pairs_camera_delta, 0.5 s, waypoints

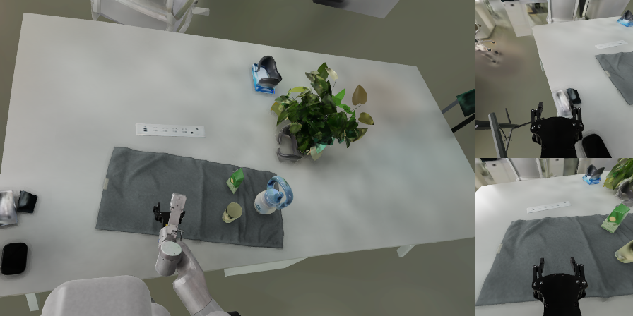R -241 181 1210, -16 -45 88, 94 22 28, 69. L -747 131 983, -13 -40 91, 95 23 23, 70. Camera 1236, 34 -47 -82

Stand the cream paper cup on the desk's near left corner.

R: position x=+189 y=+82 z=+36 rotation rx=+6.7 ry=+3.1 rz=+3.1 grip=+1
